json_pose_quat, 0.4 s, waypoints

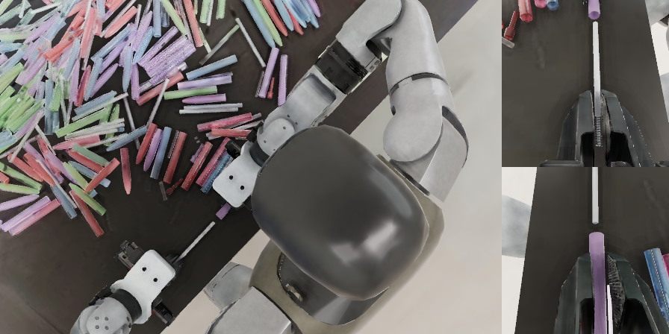R 142 40 13, -3 72 -70, 100 5 0, 10. L 137 150 14, 3 -76 -65, -100 -4 1, 5. Camera 38 99 1057, 12 -11 -99, -70 -71 0
{"right": {"position": [0.142, 0.040, 0.013], "rotation": [0.280, -0.635, -0.668, -0.269], "gripper": 0.010}, "left": {"position": [0.137, 0.150, 0.014], "rotation": [0.295, 0.656, -0.626, 0.301], "gripper": 0.005}}

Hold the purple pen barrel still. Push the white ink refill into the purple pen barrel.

{"right": {"gripper": 0.003}, "left": {"position": [0.135, 0.145, 0.016], "rotation": [0.293, 0.658, -0.624, 0.302], "gripper": 0.000}}
